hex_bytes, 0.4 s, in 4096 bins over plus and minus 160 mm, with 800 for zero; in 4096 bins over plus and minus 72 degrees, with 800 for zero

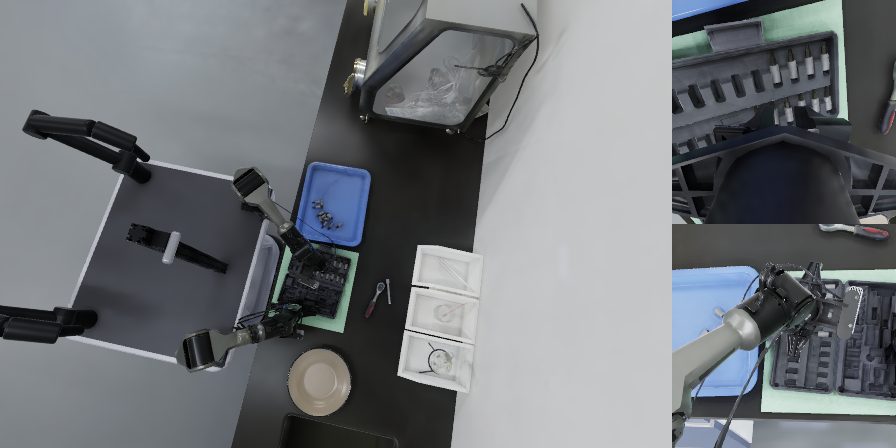R -127 1307 40, 10 94 34, 99 -5 -15, 0. L -31 1268 168, 29 95 -13, 85 -32 -42, 18. Camera 1337, 1 97 26, 100 -1 0

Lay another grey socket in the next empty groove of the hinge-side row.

800800800800800800FFFA6B83A7F383F8443B6CCB
